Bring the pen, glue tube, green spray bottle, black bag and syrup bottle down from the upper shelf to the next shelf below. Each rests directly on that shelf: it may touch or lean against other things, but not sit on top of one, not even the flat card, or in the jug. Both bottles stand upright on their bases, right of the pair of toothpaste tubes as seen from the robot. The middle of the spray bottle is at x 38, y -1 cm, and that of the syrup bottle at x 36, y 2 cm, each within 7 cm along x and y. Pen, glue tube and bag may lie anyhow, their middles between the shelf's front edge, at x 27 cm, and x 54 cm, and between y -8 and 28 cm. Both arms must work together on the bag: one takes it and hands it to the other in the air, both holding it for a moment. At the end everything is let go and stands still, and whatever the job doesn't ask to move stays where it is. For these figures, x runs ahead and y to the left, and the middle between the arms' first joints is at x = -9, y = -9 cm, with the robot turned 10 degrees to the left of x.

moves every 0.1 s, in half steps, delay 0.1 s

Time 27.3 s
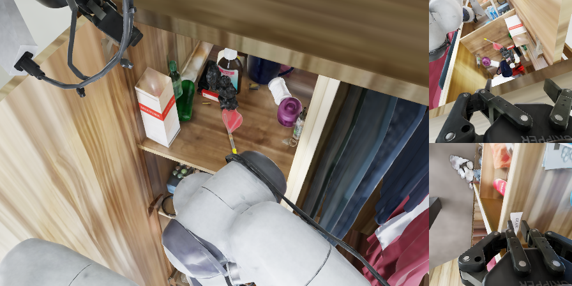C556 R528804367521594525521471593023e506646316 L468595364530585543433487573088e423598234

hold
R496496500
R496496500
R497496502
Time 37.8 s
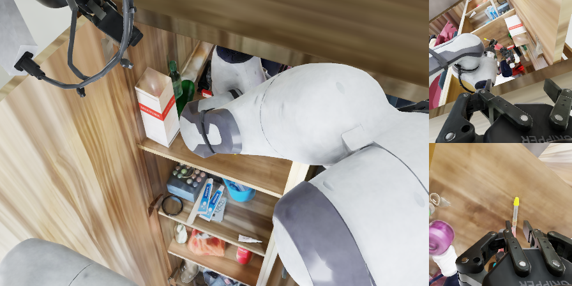C556 R512705395502598520402506481027e540580287 L469595364530585543433487573088e423598234

R503520510503498498500
R502522511
R503524512
R502524515
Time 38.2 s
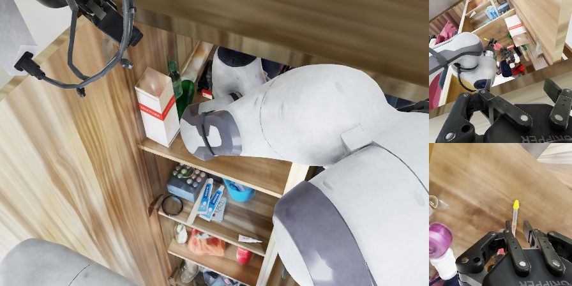C556 R512706394502598520402506480027e540580287 L469595364530585543433487573088e423598234

R503526517
R503526517
R504528519
R504528519
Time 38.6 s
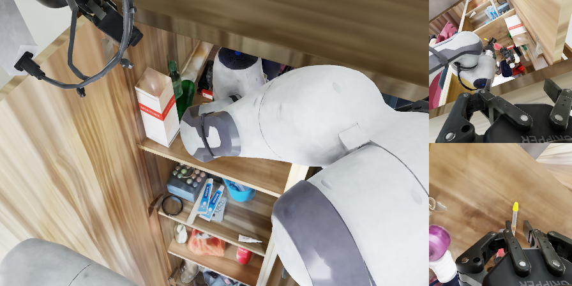C556 R512708394501598520402505479027e540580288 L469595364530585543433487573088e423598234

R504526519
R504526519
R504526519
R504526519
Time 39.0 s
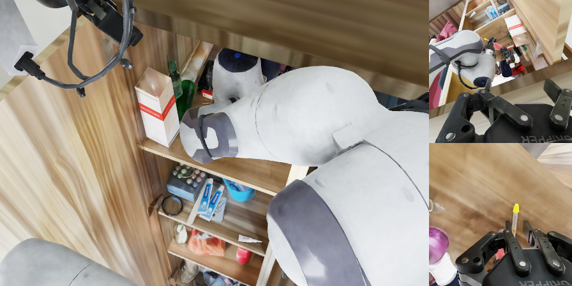C556 R512709394501598520402505479027e539581288 L469595364530585543433487573088e423598234

R505528516
R505530516
R506534515
R506532515
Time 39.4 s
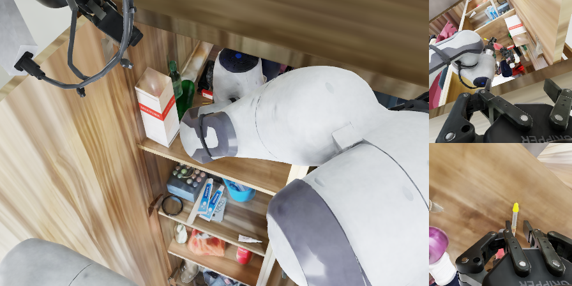C556 R512709394500598520402505479027e539581288 L469595364530585543433487573088e423598234

R506530515501502495500
R500500500500500500500
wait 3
R502500503
R504502507501502497500
R506502510
R507502512501502495500
R507502512501502495500
R507502512501502495500
R507502512501502495500
R507502512501502495500
R507502512501502495500
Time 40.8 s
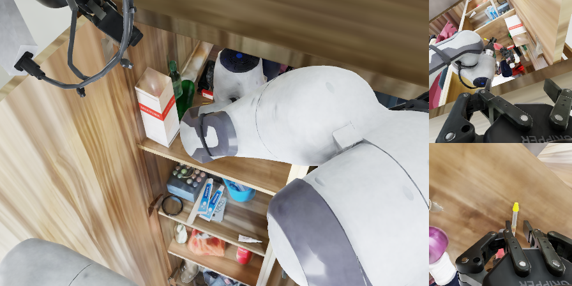C556 R512709395500598521402504480027e539581288 L469595364530585543433487573088e423598234

R504502511501502495500
R503504510501502495474
R500504507501502495474
R499506505502500496474
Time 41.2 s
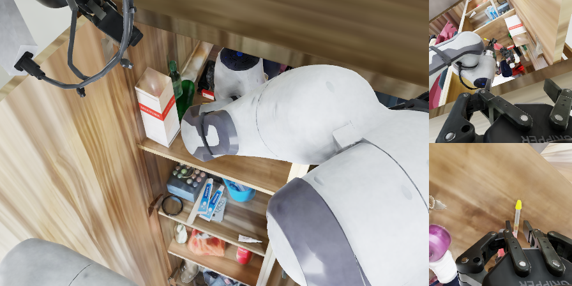C556 R513708396501598521402506480019e539581289 L469595364530585543433487573088e423598234

R499504503501500497488
R500504500500500500495
R502504499500500500495
R503504498500500500495
